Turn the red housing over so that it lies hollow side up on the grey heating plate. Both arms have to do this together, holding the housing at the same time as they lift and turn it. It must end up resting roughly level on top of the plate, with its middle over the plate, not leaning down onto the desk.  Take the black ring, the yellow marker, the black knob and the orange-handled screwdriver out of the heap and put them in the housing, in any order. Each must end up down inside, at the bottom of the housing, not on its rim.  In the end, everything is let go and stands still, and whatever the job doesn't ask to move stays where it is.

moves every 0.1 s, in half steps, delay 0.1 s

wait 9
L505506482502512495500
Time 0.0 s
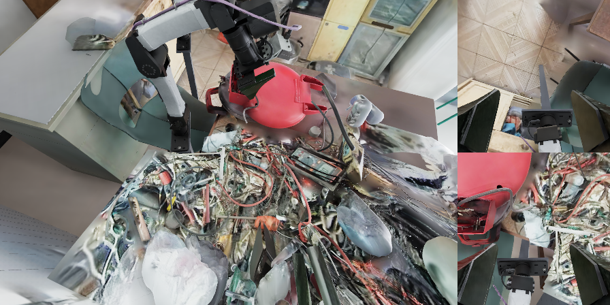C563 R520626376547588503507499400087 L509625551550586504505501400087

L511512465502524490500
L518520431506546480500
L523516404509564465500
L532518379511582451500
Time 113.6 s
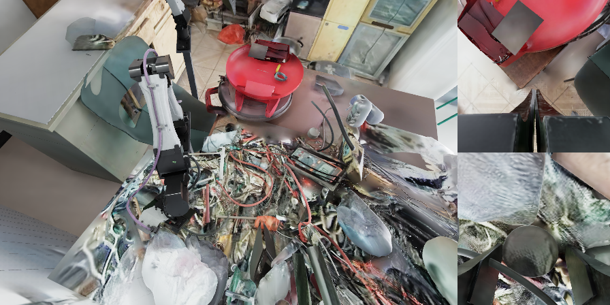C563 R456686285468576444412499548074 L510643497544559432411516457000

R502488490
R502490490498498501460
R500494496500498500460
R500498500503498501460
R501500502503498501460
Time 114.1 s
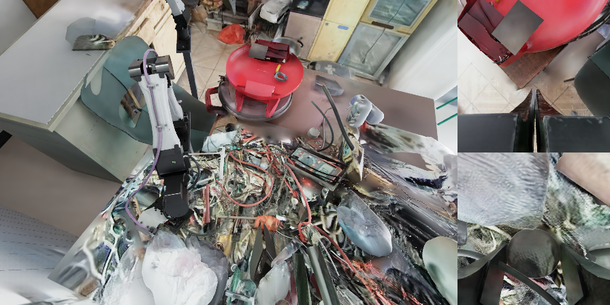C563 R456684283468576443412500548062 L510643497544559432411516457000

R501500502503498501460
R500502504
R501502506
R500502504
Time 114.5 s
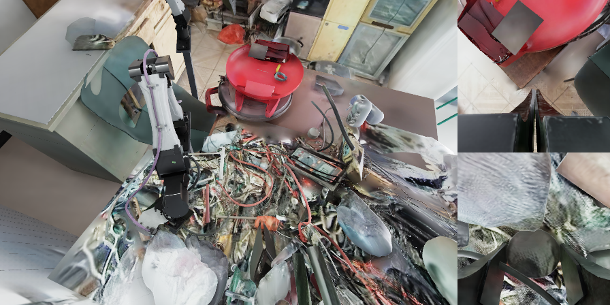C563 R456684283468576443412500548062 L510643497544559432411516457000

R500502504
R500502504
hold
hold
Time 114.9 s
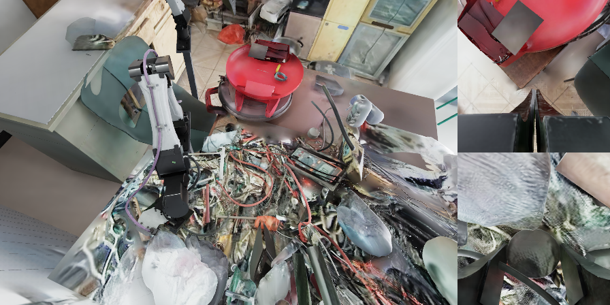C563 R456684283468576443412499548062 L510643497544559432411516457000

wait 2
R503486503495498498490
R503472503490498498490
R506442508483496497490
R508412514476494495490
R524380533479478498490
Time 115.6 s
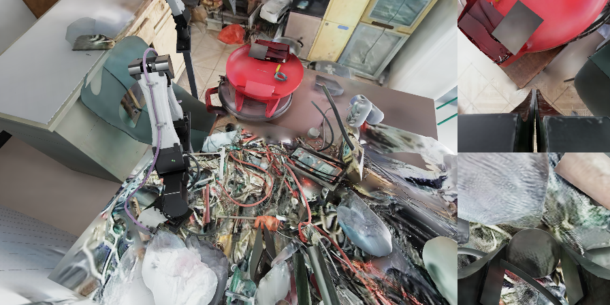C563 R456679283469573439412502547062 L510643497544559432411516457000

R536370552491460504490
R564382581502444510490
R592388599507430512490
R610412624511424510490
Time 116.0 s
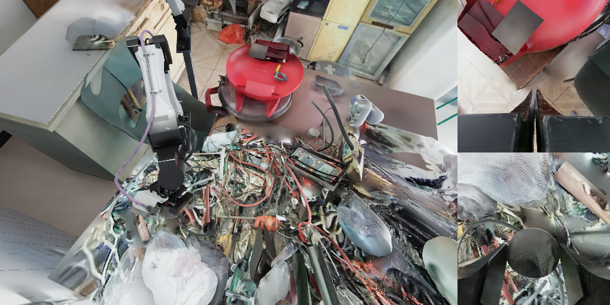C563 R463659291481569430404501528062 L510643497544559432411516457000

R612432639516422511490
R610452646517422510490
R609464648517422508490
R607472652516422506490
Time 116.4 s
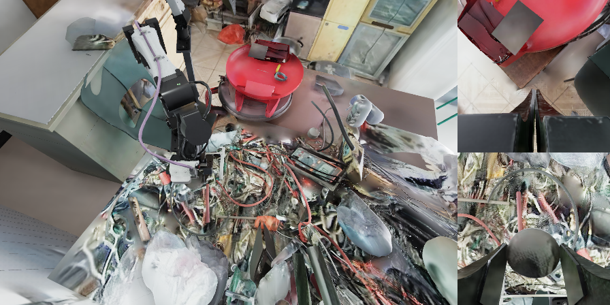C563 R480650308503572431400496492062 L510643497544559432411516457000

R603474653514424502490
R597474656513424501490
R593476656513424499490
R586478659510424498490
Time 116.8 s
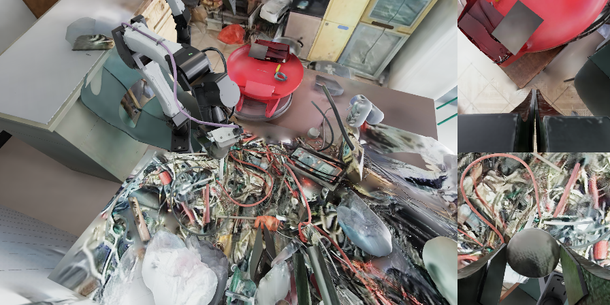C563 R501646335530578445416495446062 L510643497544559432411516457000

R582478661509424496490
R578478662510426493490
R576478661509428491490
R572482663509430491490
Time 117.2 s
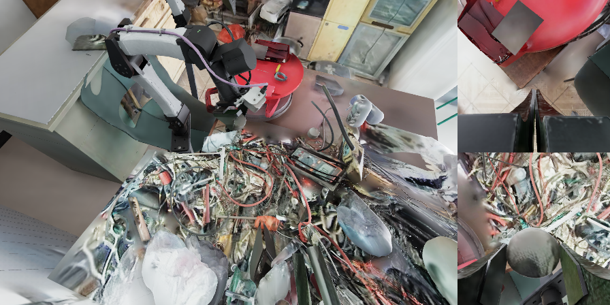C563 R514642360551579465446498416062 L510643497544559432411516457000

R571488665509430491490
R568490669510432489490
R571488670509432485490
R574488673510434483490
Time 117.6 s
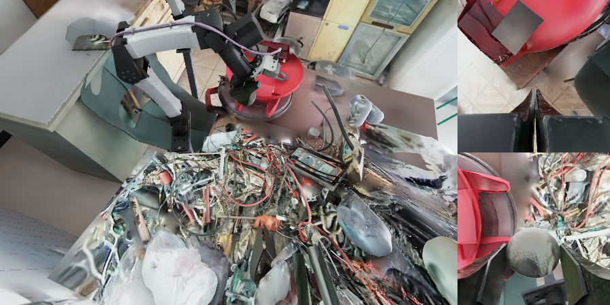C563 R523643386558581489481500402062 L510643497544559432411516457000

R576490676511434480490
R575500679510436478490
R573506680510436478490
R570522679510440478490
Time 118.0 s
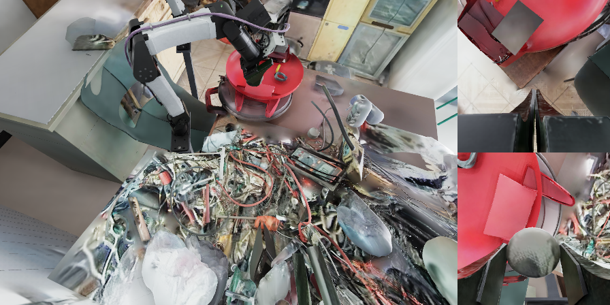C563 R531648412559580510515501401062 L510643497544559432411516457000

R571532676510442478490
R566556668509446481490
R562574659508448483490
R553580634509456485490
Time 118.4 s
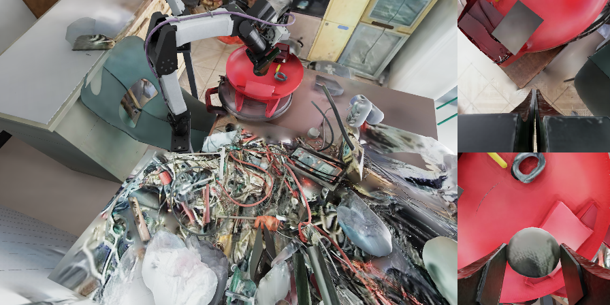C563 R539660435556579525541499409062 L510643497544559432411516457000

R540584611510462487490
R528570582509470490490
R518560566509476491490
R512538552510482493490
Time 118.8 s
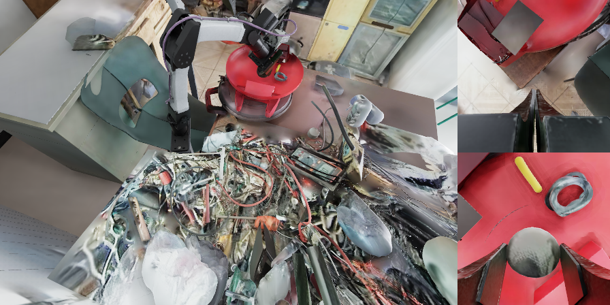C563 R544673445553579531553498415062 L510643497544559432411516457000

R506526543510486493490
R502514534508488494490
R498510529509490496490
R494510527507490497516
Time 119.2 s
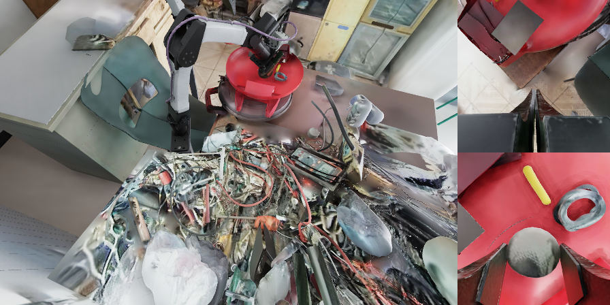C563 R546675447553578534556498417062 L510643497544559432411516457000

R493510525507492497516
R493512523506492499514
R493512523506494499500
R494508520504494500500
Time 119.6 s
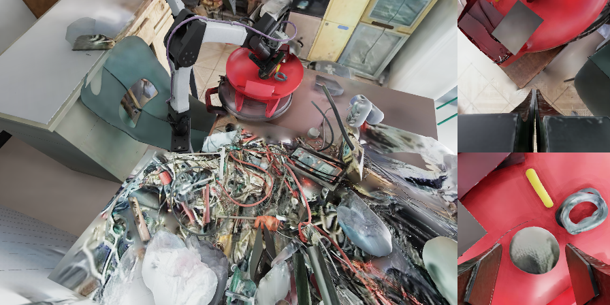C563 R545675448553577535557499418076 L510643497544559432411516457000

R496506515
R499504507
hold
hold
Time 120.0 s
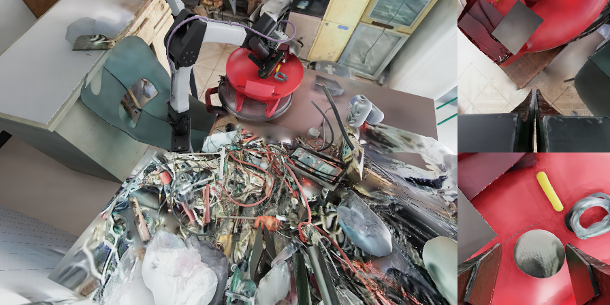C563 R545676451553576538559500419076 L510643497544559432411516457000

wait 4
R497482497503500497500
R495466493506500493500
R490432491510500487500
R489392490514500483500
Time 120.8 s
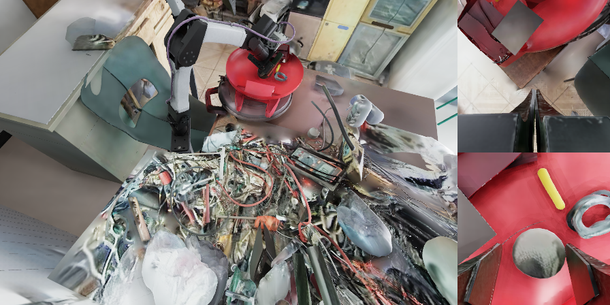C563 R544678450551577538559500419076 L510643497544559432411516457000

R489362450516502482500
R486358408512504488500
R483390359503510497500
R483424324495516504500
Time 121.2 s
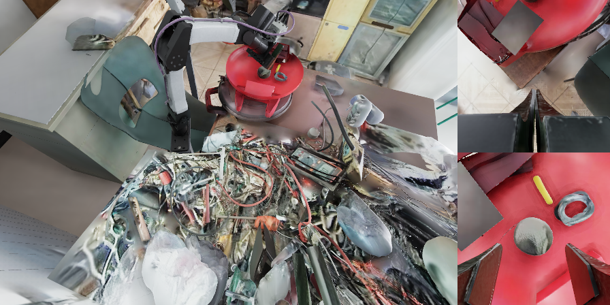C563 R544659441559569542557502418076 L510643497544559432411516457000

R476456312491518510500
R466476314490518513500
R458488315490518513460
R456488321490518511460
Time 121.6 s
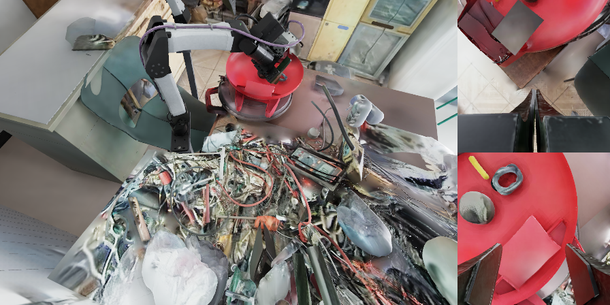C563 R545654411562572531544501410061 L510643497544559432411516457000

R455488323491518509469
R454486328492518506493
R451490329491518504500
R450490334493518503500
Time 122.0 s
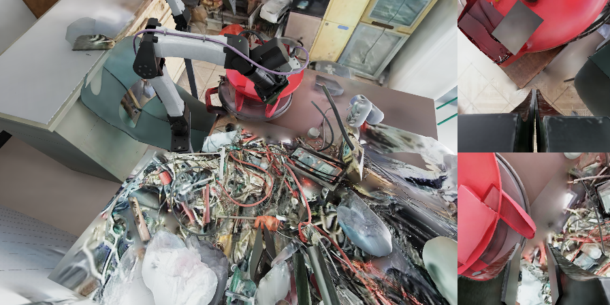C563 R542654380563575518529498404031 L510643497544559432411516457000

R448490337492518501500
R449490341493518499500
R455492343492516497500
R459498343493514499500
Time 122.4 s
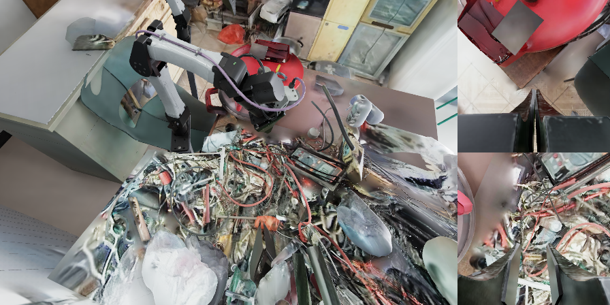C563 R535655351565576504513495401031 L510643497544559432411516457000

R463508342495514498500
R463512342494512496500
R462522346495510493500
R470530347492508492500
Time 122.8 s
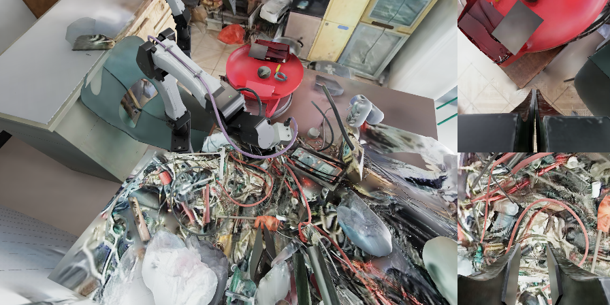C563 R528662324562578496500495400031 L510643497544559432411516457000

R477542348491506491500
R481552349491506489500
R484552365491504489500
R486546379490502487500
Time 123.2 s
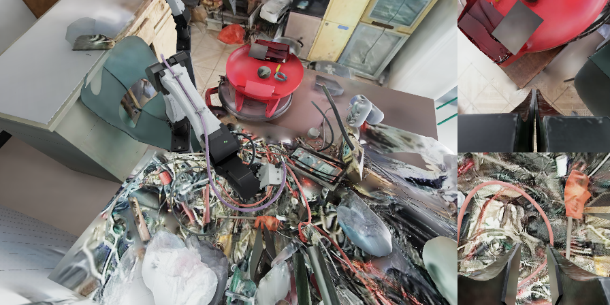C563 R522677302561579493493497400031 L510643497544559432411516457000

R494524407488500488500
R500506426488498488500
R505486452489498490500
R508476468491498491500
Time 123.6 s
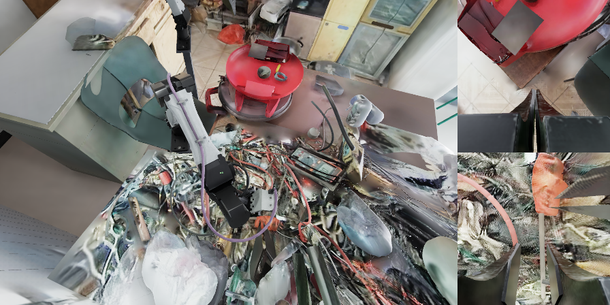C563 R520685292563577491492495400031 L510643497544559432411516457000

R506474478494498492500
R503474481494498492500
R502476484495500493500
R500478485496500495500
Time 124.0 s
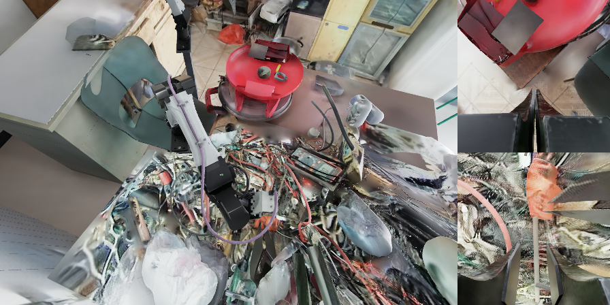C563 R521684291564576490492494400031 L510643497544559432411516457000

R501480487
R500484491
R498496501
R498502505
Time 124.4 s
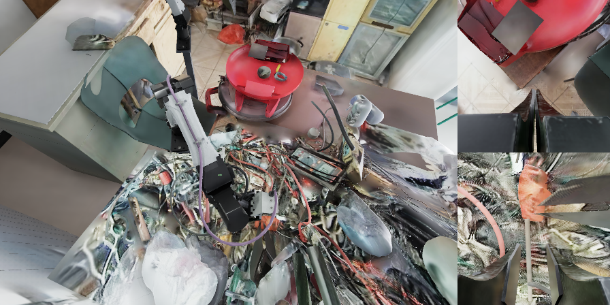C563 R521681288566574488492491401031 L510643497544559432411516457000

R498502505
R498502505
R498502505
R498502505
R498502505
R497502503
R497502503
R497502503
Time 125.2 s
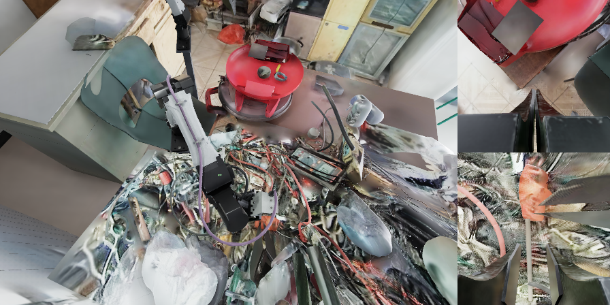C563 R521681289566574489492492401031 L510643497544559432411516457000

hold
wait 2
R500504500502500505500
R502510499502500510500
R503518497505500522500
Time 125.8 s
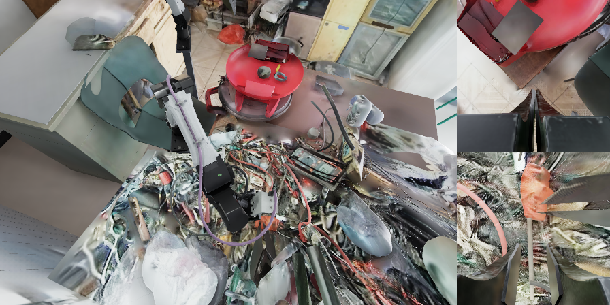C563 R521681289565575490492493401031 L510643497544559432411516457000

R505528496505502531500
R501538502507500541500
R499540512509500544500
R492536512507500541500
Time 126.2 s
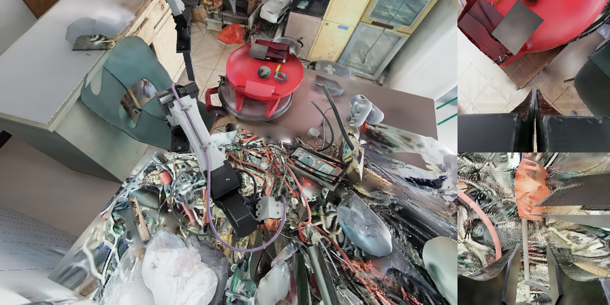C563 R523683287555583491494494400031 L510643497544559432411516457000

R485532511505500537500
R483524510505500526500
R486518508502500519500
R490514507501500513500
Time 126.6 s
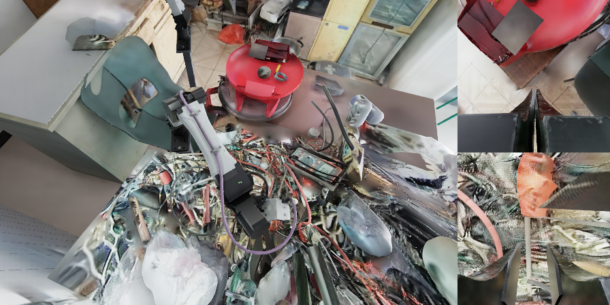C563 R522686288546589493494495400031 L510643497544559432411516457000

R493512505500500511500
R497512503500500509500
R499510503500500509500
R501510502501500506500
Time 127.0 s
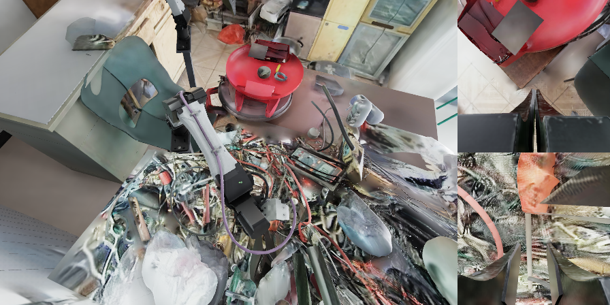C563 R521686288543590493494495400031 L510643497544559432411516457000

R501508502
R498504501
hold
hold
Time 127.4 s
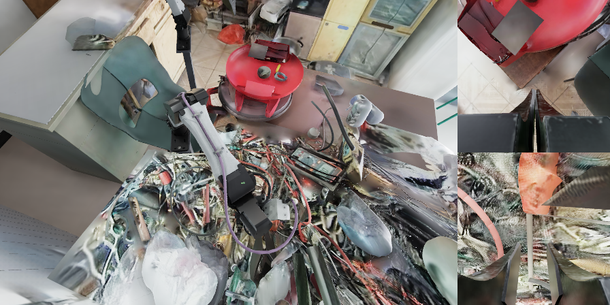C563 R521687288541591494495496400031 L510643497544559432411516457000

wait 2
R504508500
R507518501503500501500
R511532504506500504500
R513544505509500505500
R513544505509500505500
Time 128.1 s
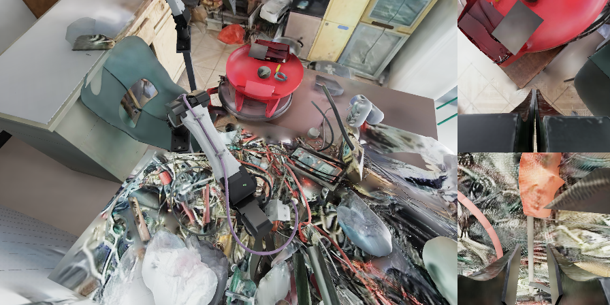C563 R522691289540592496496498400031 L510643497544559432411516457000

R511540506508500503500
R510526502
R509522505505502502500
R507522506505502502493
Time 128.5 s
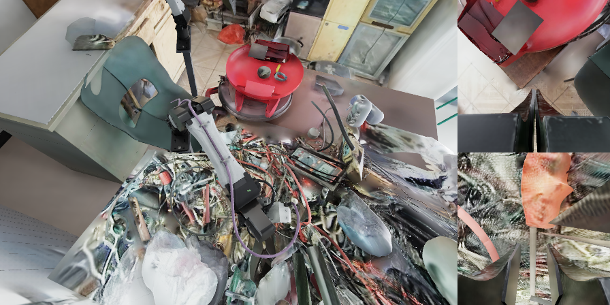C563 R523694289538592499496500400031 L510643497544559432411516457000

R505522507505502502493
R502522505
R502522504
R502522504
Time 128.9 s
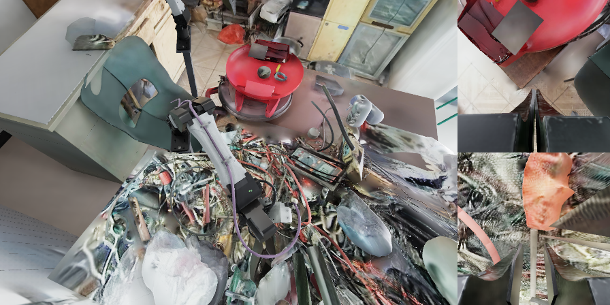C563 R523694289538593499496501400025 L510643497544559432411516457000

R502522504
R502522504503502501476
R502520504503500501476
R503520497500500500488
R498518505503498501494
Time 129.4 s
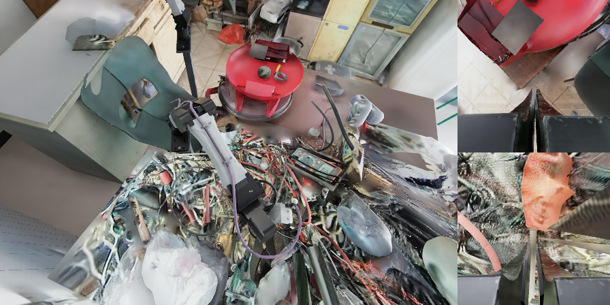C563 R524695289538593499495501400007 L510643497544559432411516457000

R498518505503498501494
R496516506503498501494
R496516506
R497514508
R496514506
R497514508
R497514508
R497514508
R497514508
R497514508
R497514508
R497514508
R497514508
R497514508
R497514508
R497502512
R497490519
R497474543
R499458566
R501426596
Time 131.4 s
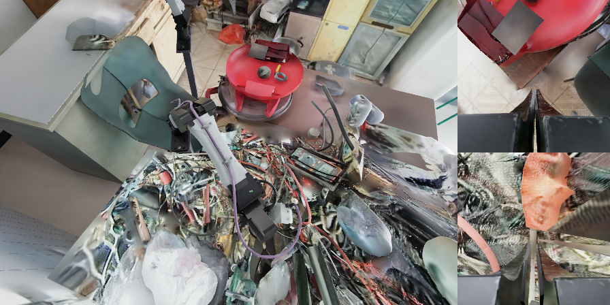C563 R524695289538593496495497400007 L510643497544559432411516457000

R501394626509500500494
R502354652517486488494
R501324655517472479494
R499308636507460471494
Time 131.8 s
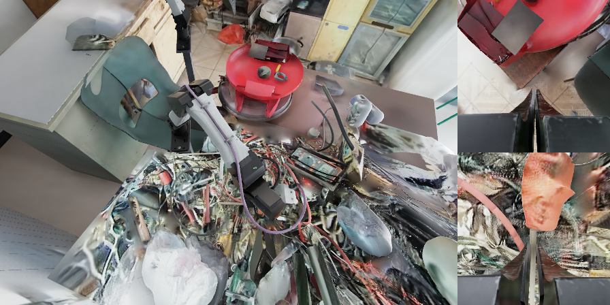C563 R527686303538593499501499400007 L510643497544559432411516457000

R494306630501452467494
R500318644497438469494
R511328659493426468494
R515348668490416472494
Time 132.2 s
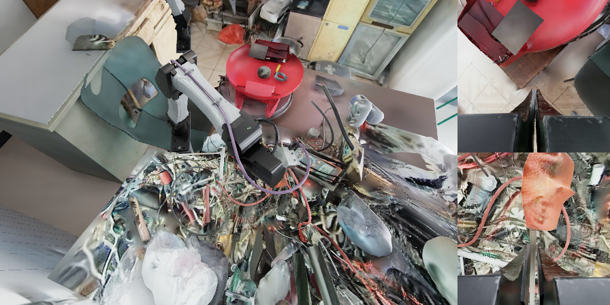C563 R528666320546588511523500403007 L510643497544559432411516457000

R512364674489412474494
R503386680488408479494
R497402681490406483494
R491416677491406484494
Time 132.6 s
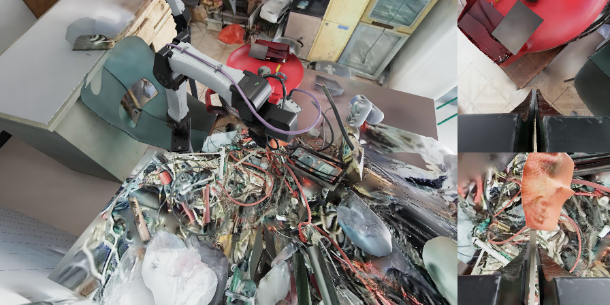C563 R534654346542586529563496422007 L510643497544559432411516457000

R487422672493406484494
R480428668493406484494
R479434665495406483494
R478442663495408483494
